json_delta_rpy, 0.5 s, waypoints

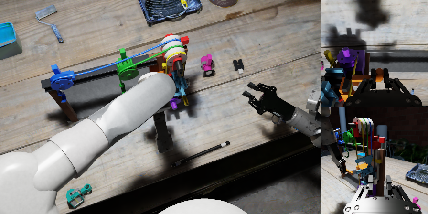R 396 -333 288, 73 66 16, 67 -75 0, 25. L 468 -52 204, 26 -3 -97, 3 100 -2, 15. Camera 119 34 1067, 37 -12 -92, -31 -95 0

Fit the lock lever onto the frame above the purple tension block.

{"right": {"position": {"x": 0.0, "y": 0.1, "z": -0.1}, "rotation": {"roll": -0.2, "pitch": 0.7, "yaw": -0.4}, "grip": 0.36}, "left": {"position": {"x": 6.9, "y": 0.0, "z": -0.7}, "rotation": {"roll": -0.1, "pitch": 0.1, "yaw": 0.1}, "grip": 0.00}}
